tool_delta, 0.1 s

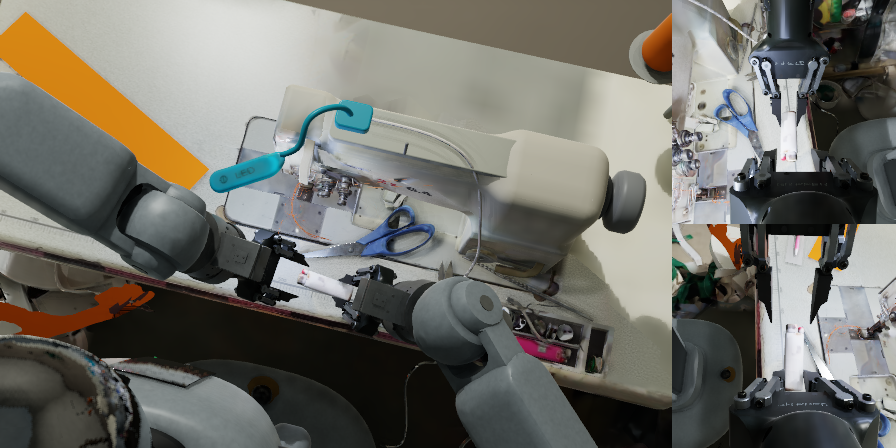R 4 1175 201, -44 85 28, 32 -14 94, 22. L -50 1131 208, 47 88 -3, -33 15 -93, 42. Camera 1267, 0 97 25, 100 0 0

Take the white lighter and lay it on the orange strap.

R500500500500500500478 L498497501501500499501
